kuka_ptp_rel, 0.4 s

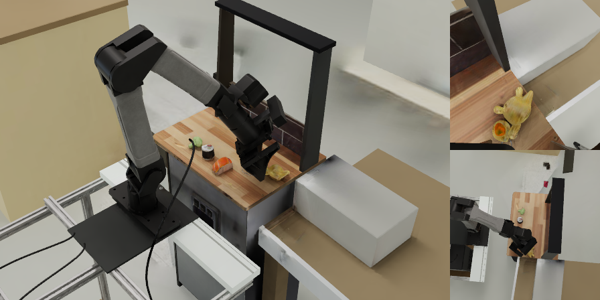R joints -10 82 37 -12 17 21, 285 -87 42, 46 -38 -80, -60 -80 3, 74. Camera -484 -834 927, 52 59 -61, 75 -66 0

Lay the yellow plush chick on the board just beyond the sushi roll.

PTP_REL {A1 -1.75, A2 8.66, A3 0.58, A4 7.34, A5 -0.16, A6 -0.39}
